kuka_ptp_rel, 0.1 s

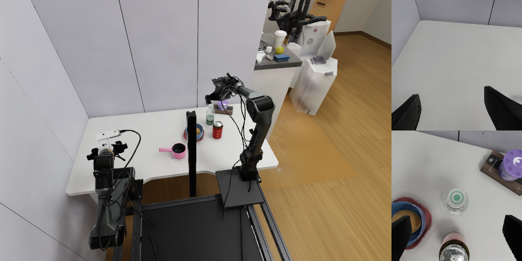R joints 14 89 -72 0 45 -1, 397 -210 240, 51 14 -85, 25 -97 -1, 99. L joints -3 0 -29 16 67 -16, 102 355 258, 83 19 -53, 24 -97 2, 73. Camera -554 60 963, 70 -11 -70, -16 -99 0

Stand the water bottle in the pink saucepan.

R: PTP_REL {A1 0.03, A2 1.40, A3 0.24, A4 -0.01, A5 -1.80, A6 0.02}
R: GRIP(63.9)
L: GRIP(73.2)
